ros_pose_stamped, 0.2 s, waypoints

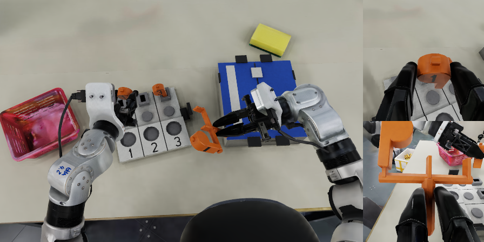R 286 -29 172, -20 97 -16, 98 20 -3, 14. L 388 163 141, 90 -21 -38, -16 -97 16, 30. Camera 76 54 682, 41 -2 -91, -4 -100 0
right_pose: {position: {x: 0.2857, y: -0.0288, z: 0.1720}, orientation: {x: -0.490, y: -0.582, z: -0.401, w: 0.510}}
right_gripper: {position: 0.0139}
left_pose: {position: {x: 0.3877, y: 0.1633, z: 0.1414}, orientation: {x: 0.829, y: -0.026, z: 0.547, w: 0.111}}
left_gripper: {position: 0.0297}

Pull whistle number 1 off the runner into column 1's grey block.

right_pose: {position: {x: 0.2857, y: -0.0287, z: 0.1721}, orientation: {x: -0.491, y: -0.582, z: -0.401, w: 0.510}}
right_gripper: {position: 0.0000}
left_pose: {position: {x: 0.4060, y: 0.1859, z: 0.1197}, orientation: {x: 0.857, y: 0.034, z: 0.514, w: 0.030}}
left_gripper: {position: 0.0000}
